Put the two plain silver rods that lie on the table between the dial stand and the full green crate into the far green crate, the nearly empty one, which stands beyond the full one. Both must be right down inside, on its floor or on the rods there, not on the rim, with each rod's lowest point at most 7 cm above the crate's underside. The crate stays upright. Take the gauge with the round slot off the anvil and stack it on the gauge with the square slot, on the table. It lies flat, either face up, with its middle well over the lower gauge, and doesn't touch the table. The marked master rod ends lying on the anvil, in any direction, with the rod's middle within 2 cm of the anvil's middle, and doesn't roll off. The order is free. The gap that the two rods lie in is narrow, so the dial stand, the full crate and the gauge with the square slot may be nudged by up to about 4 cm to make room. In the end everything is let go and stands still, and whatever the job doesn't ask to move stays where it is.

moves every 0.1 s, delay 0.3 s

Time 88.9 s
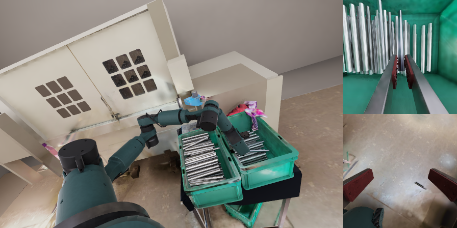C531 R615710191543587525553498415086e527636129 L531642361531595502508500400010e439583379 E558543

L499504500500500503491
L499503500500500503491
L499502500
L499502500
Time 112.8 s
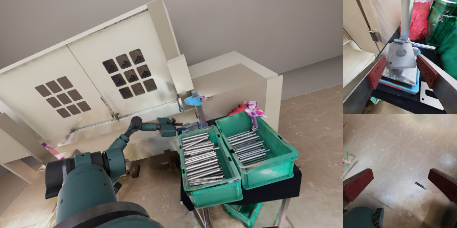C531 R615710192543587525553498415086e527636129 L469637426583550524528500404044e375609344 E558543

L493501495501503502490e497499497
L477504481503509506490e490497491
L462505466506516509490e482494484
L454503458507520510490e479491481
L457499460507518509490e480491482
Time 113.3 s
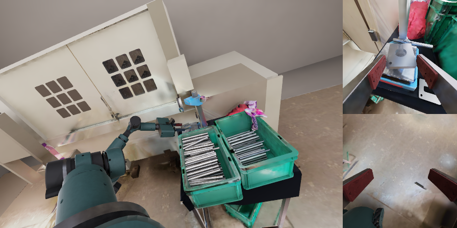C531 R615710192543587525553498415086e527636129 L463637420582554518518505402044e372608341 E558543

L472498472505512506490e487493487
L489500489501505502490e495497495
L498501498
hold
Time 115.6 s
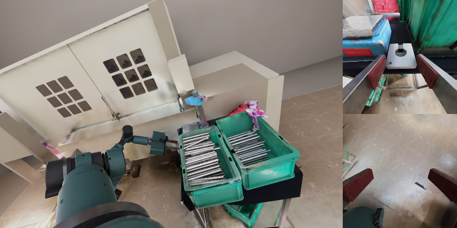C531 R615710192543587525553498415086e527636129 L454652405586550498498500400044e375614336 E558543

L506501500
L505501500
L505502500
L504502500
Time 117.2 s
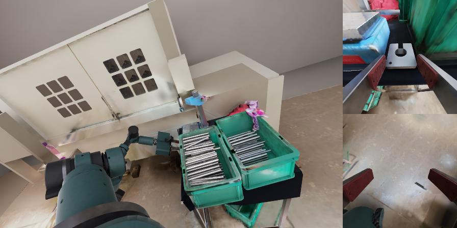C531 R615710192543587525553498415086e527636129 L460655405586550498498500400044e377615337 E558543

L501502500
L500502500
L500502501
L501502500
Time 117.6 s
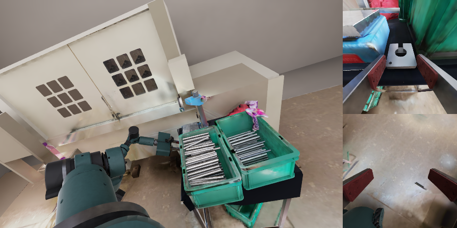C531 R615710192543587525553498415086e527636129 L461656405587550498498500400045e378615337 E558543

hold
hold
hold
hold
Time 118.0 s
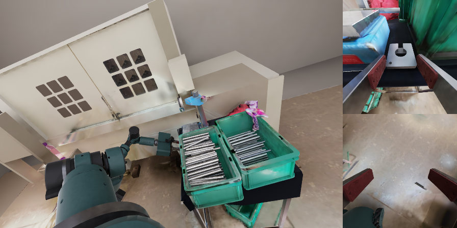C531 R615710192543587525553498415086e527636129 L461656405587550498498500400045e378616337 E558543

L500501500500499500514
L500501500500499500506
hold
hold
hold
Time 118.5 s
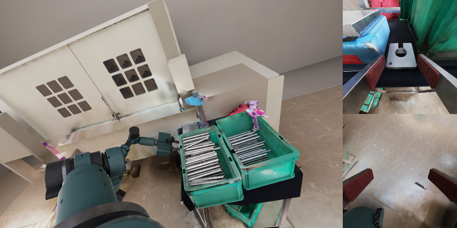C531 R615710192543587525553498415086e527636129 L461657405587550499498500400054e378616336 E558543

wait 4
L495496500
L491491500
L494494500
L495494501500499504500
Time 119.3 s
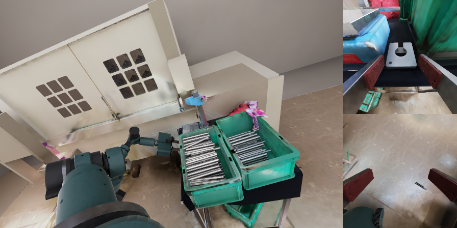C531 R615710192543587525553498415086e527636129 L460656405587550499499500400050e378616336 E558543

L493490502500498507500
L495494502500499504500
L496494502500499507500
L495490503499497512500
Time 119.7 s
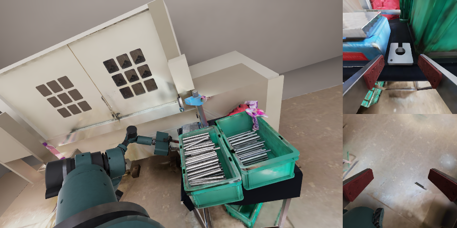C531 R615710192543587525553498415086e527636129 L457653406584554500500499400050e375613336 E558543

L496493503500498508500
L496493502500497509500
L495490503498493513500
L496494503499496508500
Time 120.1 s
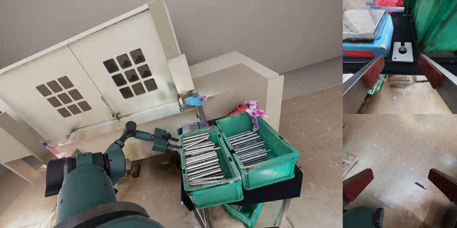C531 R615710192543587525553498415086e527636129 L456649407577563502503499400050e371609339 E558543

L499495503498494506500
L500493502496488509500
L501494502496486508500
L503495502496486507500
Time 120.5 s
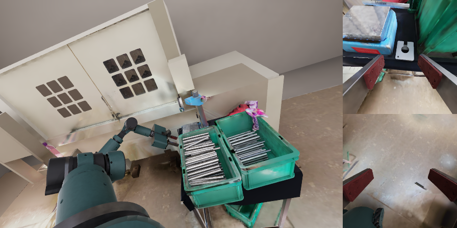C531 R615710192543587525553498415086e527636129 L454647408567574507514496401050e368604342 E558543

L504495502495485506500
L503496501495485505500
L503496501495485506500
L504495501495485506500
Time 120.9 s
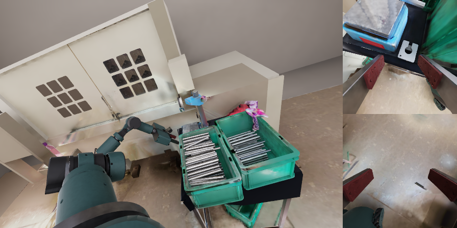C531 R615710192543587525553498415086e527636129 L456644409555582516540491409050e368601345 E558543

L504495502496486505500
L503495502496485505500
L504495501495485506500
L505495502495485506500
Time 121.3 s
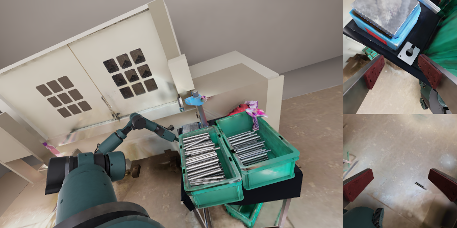C531 R615710192543587525553498415086e527636129 L457643409544587520559489420050e370598351 E558543

L504495502496485505500
L504495501495485505500
L504495501495485506500
L504494502495486506500
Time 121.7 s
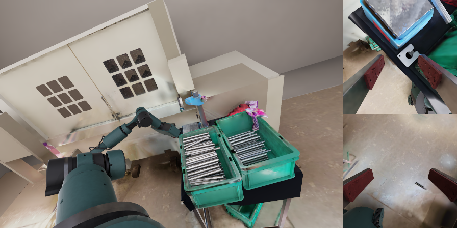C531 R615710192543587525553498415086e527636129 L458641409531592522578489438050e374592359 E558543

L504494502495485505500
L505494501495485505500
L504494501495485505500
L504494502496485505500
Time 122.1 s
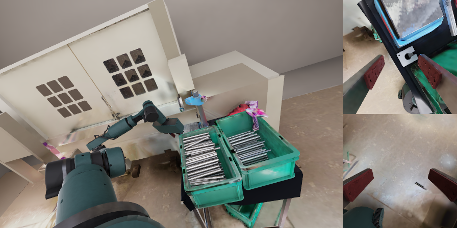C531 R615710192543587525553498415086e527636129 L460639409518596521591492459050e380584369 E558543

L504494501495485506500
L505493502495485505500
L503494503498492503500
L501497502
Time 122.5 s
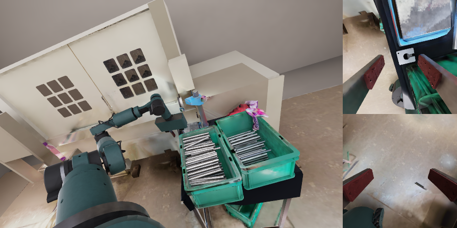C531 R615710192543587525553498415086e527636129 L461637409503599514599499486050e387571378 E558544

hold
hold
hold
L506502500500499498500e501504500
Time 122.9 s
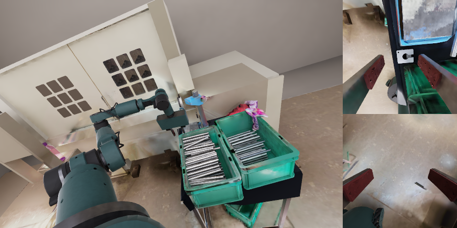C531 R615710192543587525553498415086e527636129 L462636410500599514599501490050e391565381 E558544

L521508502500497493500e505510501
L539513502499495488500e512516503
L555513499498495485500e519519505
L562509496499497485500e524518506
L559504494499499487500e524514506
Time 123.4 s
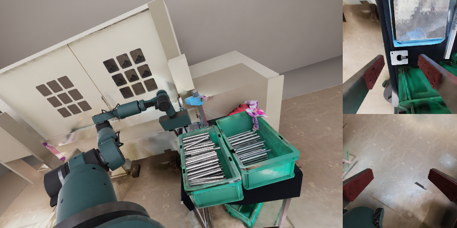C531 R615710192543587525553498415086e527636129 L470640410509599513599491495050e393568382 E558544

L539501494499500492500e517507504
L516499496500500497500e507503502
L503499500
hold
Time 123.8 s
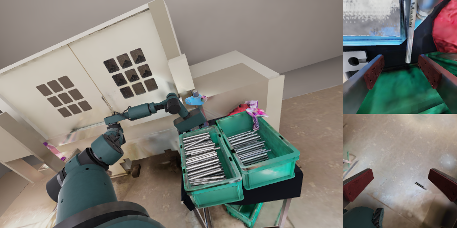C531 R615710191543587525553498415086e527636128 L493643407527596511596473498050e401574384 E558544

hold
hold
L500500500500500500475
L500500500500500500475
L500500499500500500489
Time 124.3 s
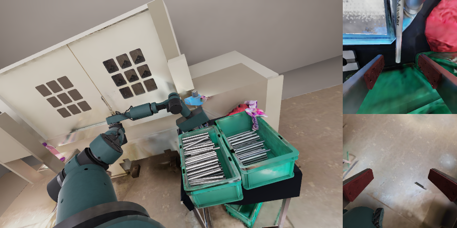C531 R615710192543587525553498415086e527636129 L493642408527596511596473498050e402574384 E558544

hold
hold
hold
hold
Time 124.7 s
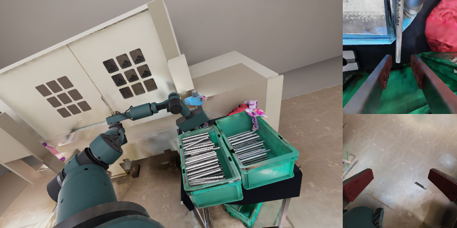C531 R615710192543587525553498415086e527636129 L493642408527596512596473498026e402574384 E558544

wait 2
L500503501500502500500
L499505501500503500500
L498505500500503500500
L499505500500503500500
L500505500
L500504500
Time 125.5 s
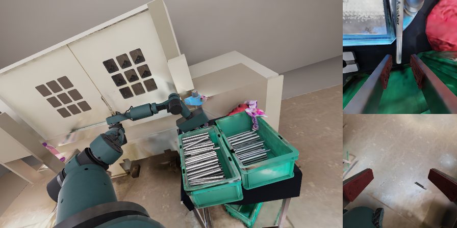C531 R615710192543587525553498415086e527636129 L493644407528596511596473495026e402574384 E558544

L500504501500501500500
L500504501
L500503500500501500500
L500502500
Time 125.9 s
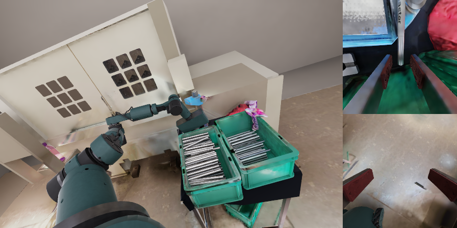C531 R615710192543587525553498415086e527636129 L493646408528596510596473493026e401575384 E558544

L500502500
L501502500
L501502500
L501502500
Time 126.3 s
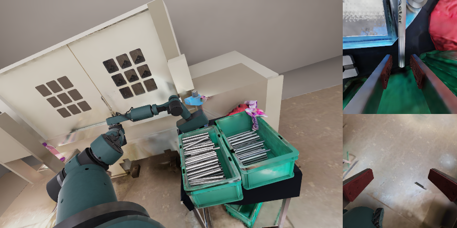C531 R615710192543587525553498415086e527636129 L493647408528596510596473493026e402575384 E558544

L501503500
L501503500
L501502500
L501502500
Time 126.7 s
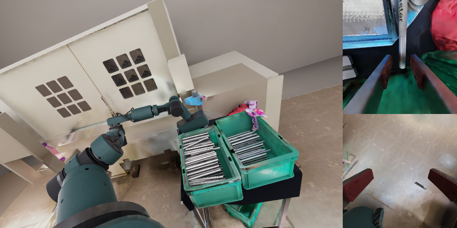C531 R615710192543587525553498415086e527636129 L493648408528596510596473493026e402576384 E558544

L500502500
L501502500
hold
hold
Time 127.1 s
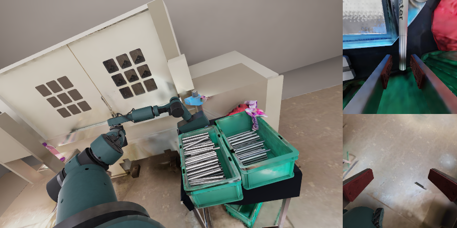C531 R615710192543587525553498415086e527636129 L493649408528596510596473493026e402577383 E558544

hold
hold
hold
L500500500500501500474
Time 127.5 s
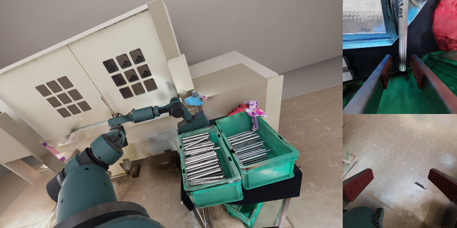C531 R615710192543587525553498415086e527636129 L493649408528596510596473493026e402577383 E558544

L500500500500501500474
L500500501500500500489
L500500500500500500490
L500500500500500500490
L500500500500500500490
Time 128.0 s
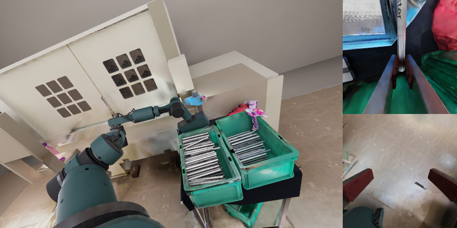C531 R615710192543587525553498415086e527636129 L493649408528596510596473492010e402577383 E558544

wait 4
L500494500
L500488500
L500491500
L500491500
L500487500
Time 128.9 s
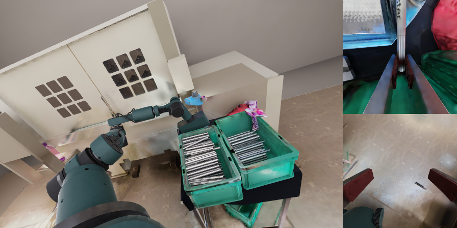C531 R615710192543587525553498415086e527636129 L493647408528596510596473492010e402576384 E558544

L501490501
L501496501
hold
hold
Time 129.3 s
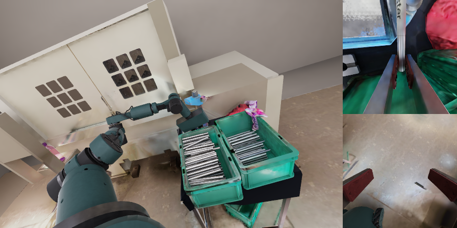C531 R615710192543587525553498415086e527636129 L494643408528596510596473492010e402574384 E558544

hold
L495500501
L489500502500499500490
L487500503
L487500503500498500490
L488500503
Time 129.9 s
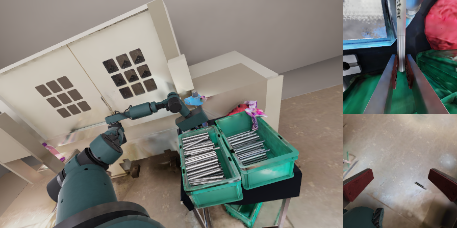C531 R615710192543587525553498415086e527636129 L492642409528596510596473493010e400572384 E558543

L487501504500498501490
L487501504
L488501503500499500490
L492502502
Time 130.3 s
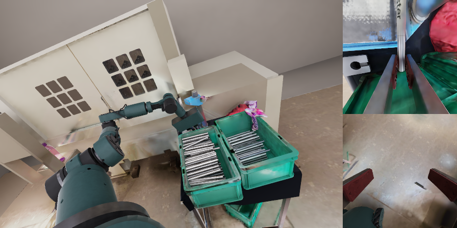C531 R615710192543587525553498415086e527636129 L486642411527596511596473496010e395567383 E558543

L493502502500499501490
L492501503
L492501503500499500490
L492502502
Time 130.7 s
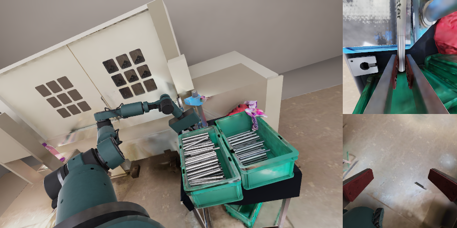C531 R615710192543587525553498415086e527636129 L483642412527596511596473497010e393564383 E558543

L493502502
L494501502499499500490
L494501502
L495503502
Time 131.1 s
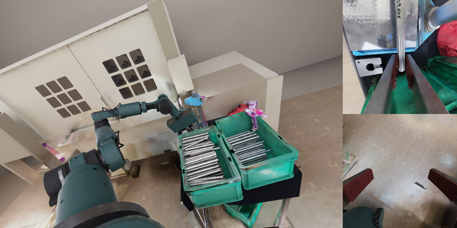C531 R615710192543587525553498415086e527636129 L480643413527595512596473498010e391563382 E558543

L496504501
L497503501500499500490
L497503501
L498503501
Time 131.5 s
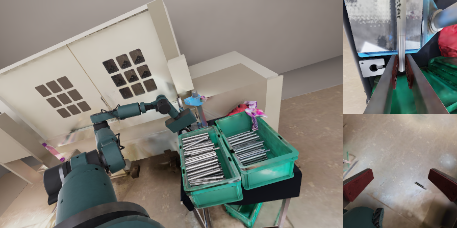C531 R615710192543587525553498415086e527636129 L478643414527595511596472499010e390565381 E558543

L498502500
L499501500
L499502500
L499502500
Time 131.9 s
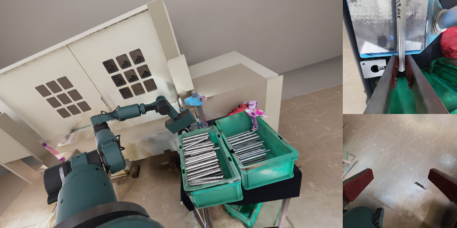C531 R615710192543587525553498415086e527636129 L477644414527595511596472500010e389566381 E558543

L500503500
L500503500
L500502500
L500502500
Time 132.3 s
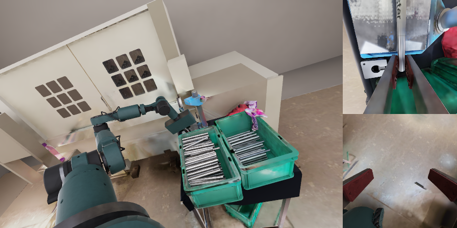C531 R615710192543587525553498415086e527636129 L477645414527596511596473500010e389567380 E558543

L500502500
L500502501
L500502501
L500502500
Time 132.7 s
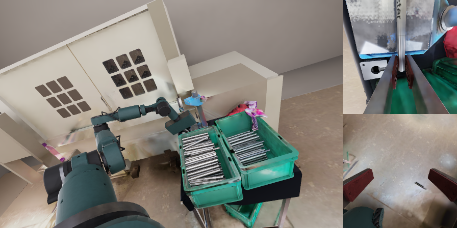C531 R615710192543587525553498415086e527636129 L477646414527596511596473500010e389567380 E558543

L500502500
hold
hold
hold
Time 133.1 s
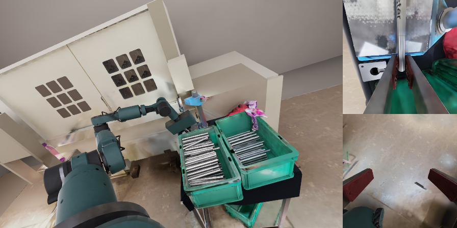C531 R615710192543587525553498415086e527636129 L477646415528595512596472499010e389567380 E558543

hold
L499501500500500500514
L499501499500500500514
L499501499500500501507
hold
